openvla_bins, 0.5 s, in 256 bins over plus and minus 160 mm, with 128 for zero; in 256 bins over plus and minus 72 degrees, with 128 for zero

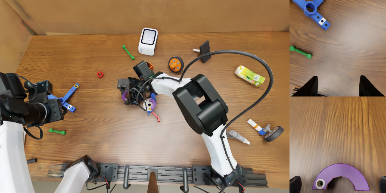R -90 -8 798, -67 30 68, -2 -93 38, 88. L -307 56 558, -3 7 100, 97 -25 5, 44. Camera 748, -5 -38 -92

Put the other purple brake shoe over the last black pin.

128 128 128 127 128 128 221 128 128 128 128 128 128 110
